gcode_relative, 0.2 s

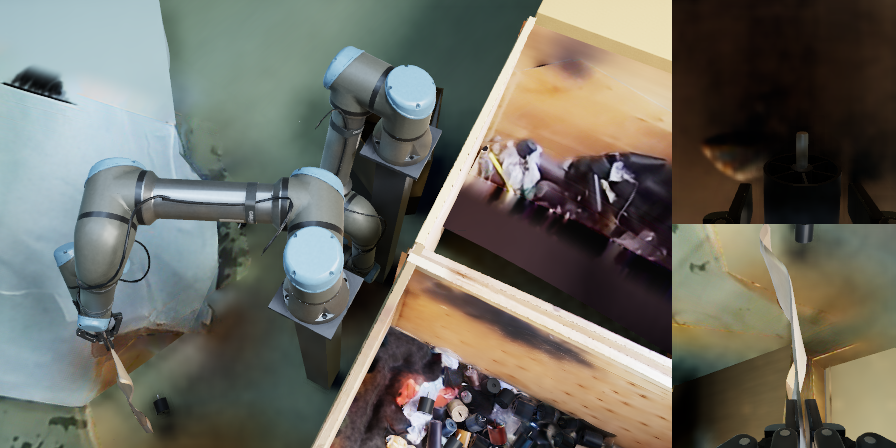R -528 -534 536, 47 -45 -76, 59 80 -11, 7. L -157 73 26, 1 20 -98, -8 -98 -20, 66. Camera 238 -588 2197, -20 38 -90, 89 46 0

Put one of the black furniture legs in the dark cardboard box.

T1 G91 G1 X0.0 Y0.0 Z0.0 A0.0 B0.0 C0.0 S0.0
T2 G91 G1 X0.0 Y0.0 Z0.0 A0.0 B0.0 C0.0 S32.4
